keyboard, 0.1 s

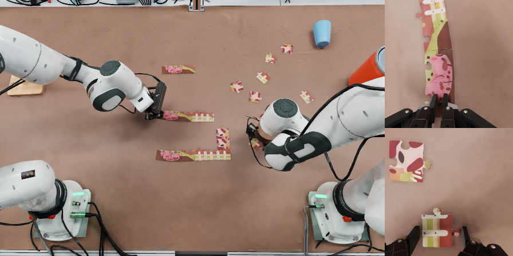R 262 1028 318, 0 100 -1, 74 -1 -67, 66. L -157 1022 456, 36 93 -6, -19 1 -98, 12. Camera 1038, -1 94 35, 100 2 0

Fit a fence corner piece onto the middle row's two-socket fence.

R> x3
